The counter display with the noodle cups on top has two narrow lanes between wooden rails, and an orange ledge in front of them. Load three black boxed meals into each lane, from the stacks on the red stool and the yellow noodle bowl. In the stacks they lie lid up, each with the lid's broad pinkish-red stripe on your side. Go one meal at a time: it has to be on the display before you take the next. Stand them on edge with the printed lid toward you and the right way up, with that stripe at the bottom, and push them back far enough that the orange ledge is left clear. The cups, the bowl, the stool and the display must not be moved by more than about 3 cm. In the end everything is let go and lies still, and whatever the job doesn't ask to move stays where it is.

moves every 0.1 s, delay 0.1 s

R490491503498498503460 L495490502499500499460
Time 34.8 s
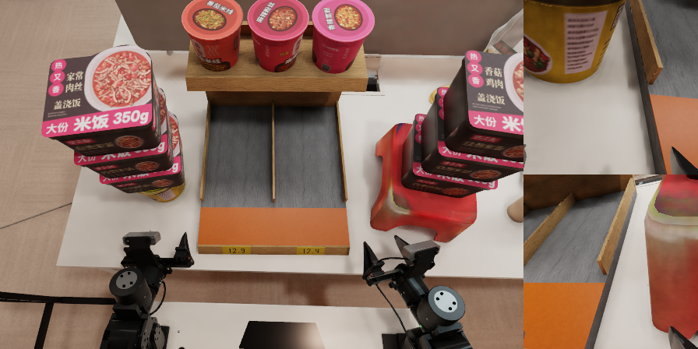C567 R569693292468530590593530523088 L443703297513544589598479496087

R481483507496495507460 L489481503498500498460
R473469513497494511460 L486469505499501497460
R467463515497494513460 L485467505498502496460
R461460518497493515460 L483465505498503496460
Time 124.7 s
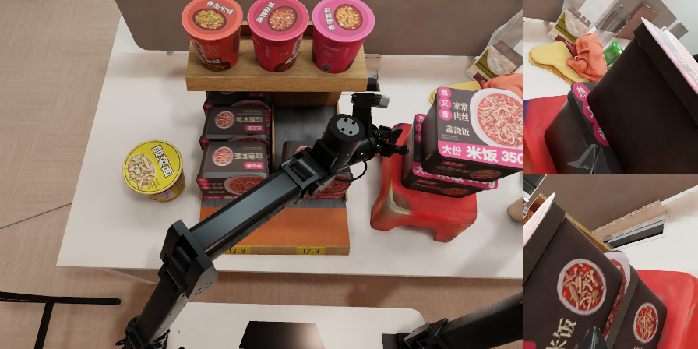C567 R634649327442527577567569526000 L573650339587521544545433442000

L512494495499510493500
L510494493499508494500
L508494491499507496500
L506494491500505497500
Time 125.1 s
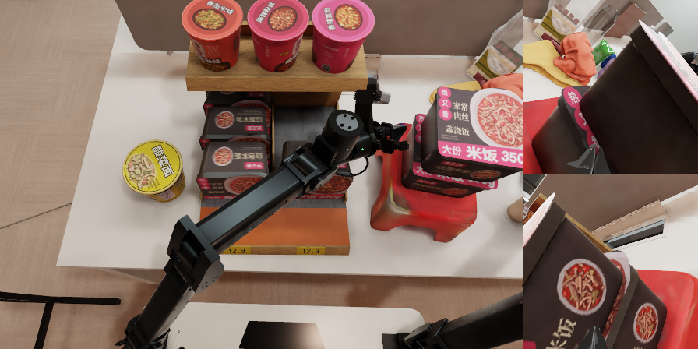C567 R634649327442527577567569526000 L575650341590517539539429441000

L505495490500505498500
L505496490500505499500
L505497490500505499500
L504497492500504499500
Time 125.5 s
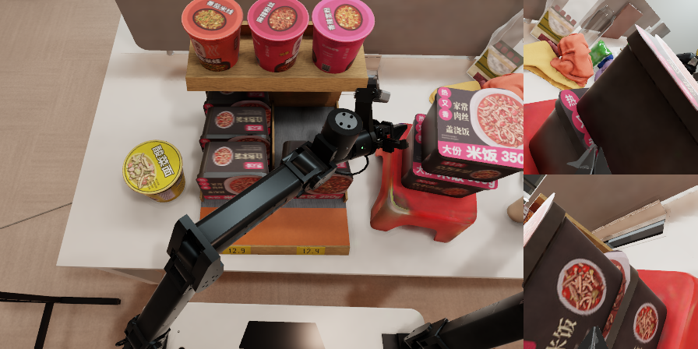C567 R634649327442527577567569526000 L576650340591516538537429440000

L503498494
L501498497
L501498499
hold
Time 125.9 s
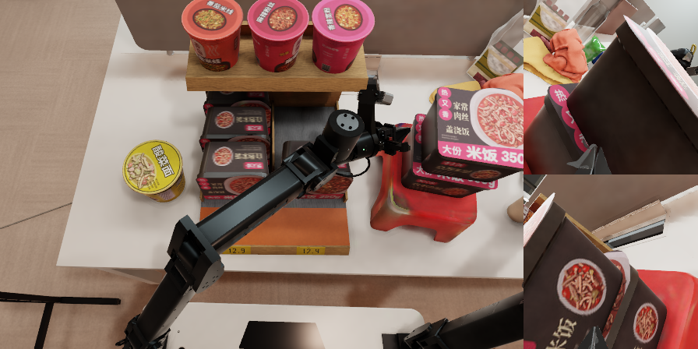C567 R634649327442527577567569526000 L577649338592516535535429439000

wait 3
R490500502500501501500 L509499498499500499500
R480500503 L519500495499501499500
R477496505500500500500 L523503494
R481495506 L520507496498500501500
R485497504499500502500 L515507493498502501500
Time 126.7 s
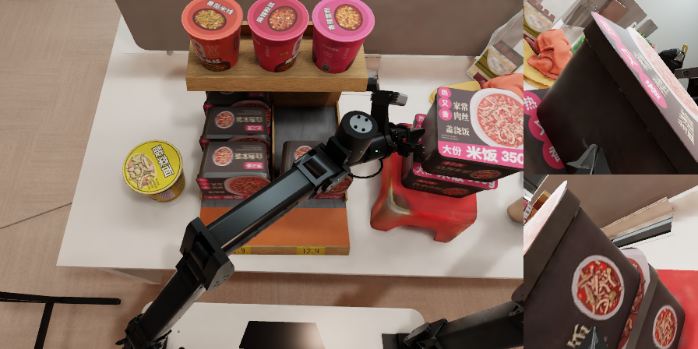C567 R627649328442527577566570526000 L584647336593513533532428438000

R486496503500499503500 L512506488499504500500
R486493501500497504500 L515504480499506500500
R482490501501495505500 L519502473500509499500
R480484500503495504500 L515492473501509498500
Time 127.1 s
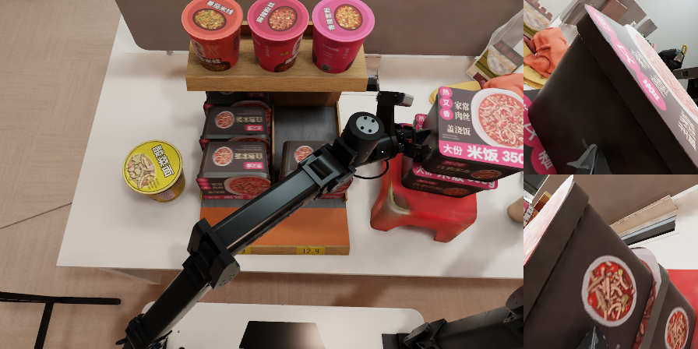C567 R625649329442527577566571525000 L586647336593513533532428439000

R478477499505495504500 L511482473502509496500
R473470498507494503500 L506473472504509495500
R468465496509493503500 L502464470506510494500
R458464492512490501500 L491463468510512493500
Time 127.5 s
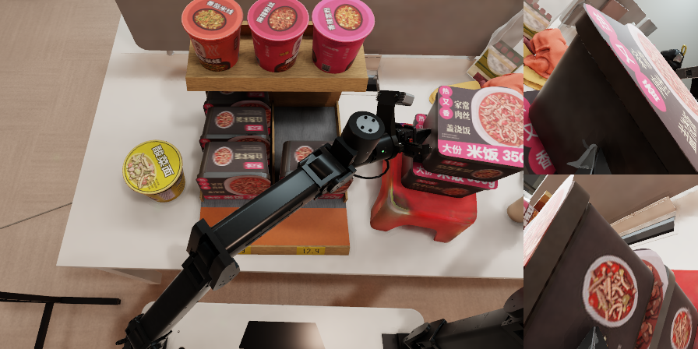C567 R624646328443528577568569525000 L585645336593512534532428438000

R451466488514488499500 L483468466513513493500
R457472490513489500500 L489474467512514494500
R456475488515488498500 L487478467514514494500
R451478486517486496500 L481483464516515494500
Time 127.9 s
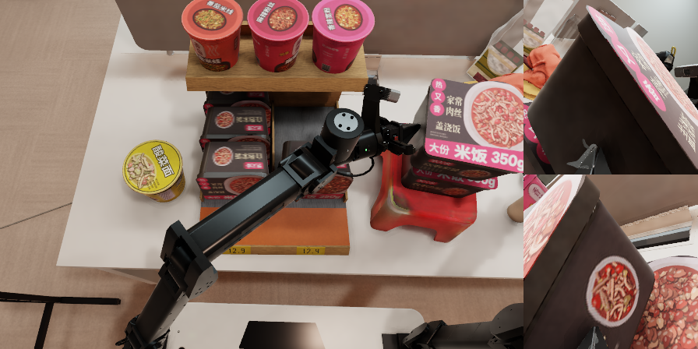C567 R615640325442526577572561534000 L575639333595507532528433431000

R455479487515487497500 L485484467514514495500
R455480486516486496500 L484485467516514494500
R452485483517485495500 L480490464518515495500
R459485485515486497500 L486490468515514495500
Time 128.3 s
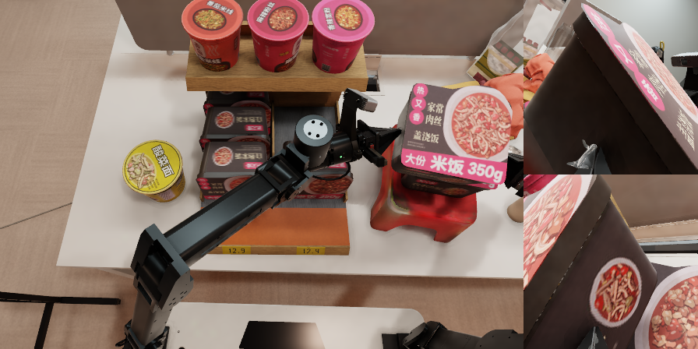C567 R604639321439524576575547546000 L565638330596500527522443421000

R460486485516486495500 L485490468516513495500
R456490482518485493500 L480494465518513495500
R462489484515486496500 L486493470515512496500
R464490484516486495500 L486493469516512496500
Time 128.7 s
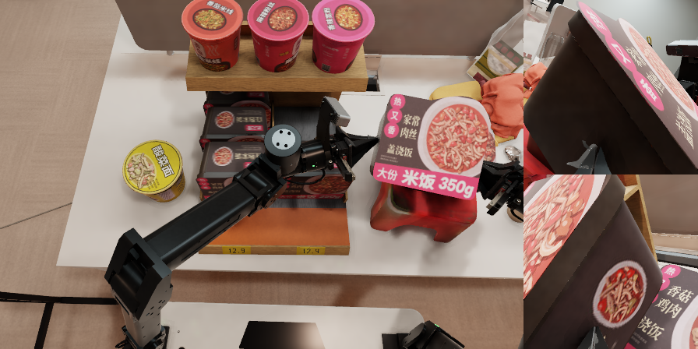C567 R593639317436520574576531557000 L555639326598494521516455412000

R460495481517484493500 L480499467518512497500
R466492483514485495500 L486497471514511497500
R468493482515485494500 L486498472516510497500
R464499479518484493500 L481502469519510497500
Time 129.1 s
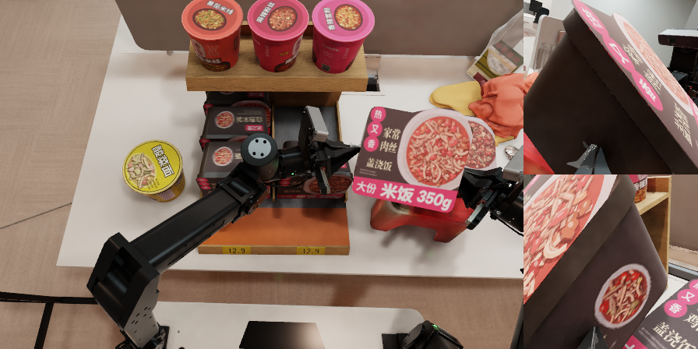C567 R585640314432517571573516566000 L546640322598490515511468406000

R460502476521482491500 L475505468522509497500
R462502476522481491500 L476505469523508497500
R464504477522482491500 L477506470523507497500
R466507477522482491500 L478509471523506498500
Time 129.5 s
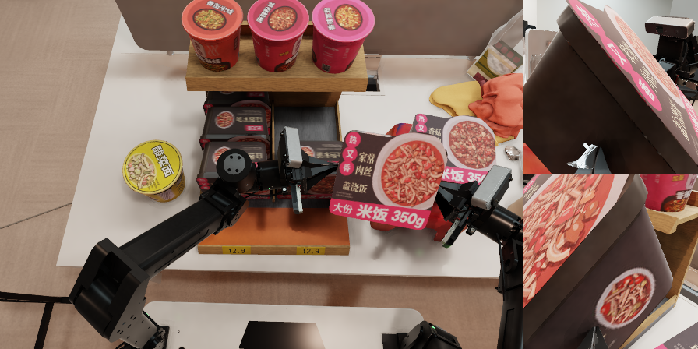C567 R575645308425513565565494576000 L536645315599486506505489401000

R468509478523483491500 L480512472524504499500
R469511479523484491500 L481514474524503499500
R471514481524486490500 L482517477524500500500
R474514484523488490500 L484517479522499501500
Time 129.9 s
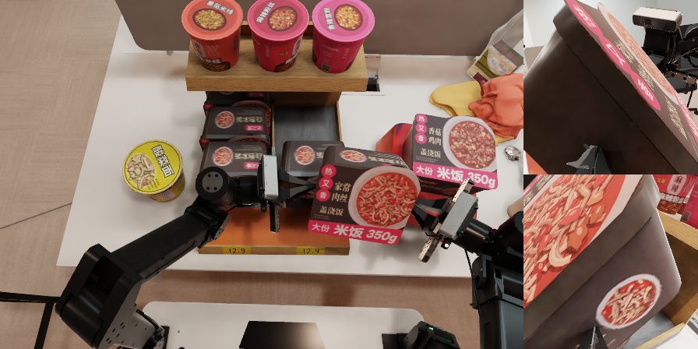C567 R566652303418508557552469580000 L526652308599486501503514401000

R481507489517491492500 L491510485516499500500
R484505492515495493500 L494509489514498501500
R485508494514496493500 L495510490513497501500
R486509495513496494500 L495510492512497501500
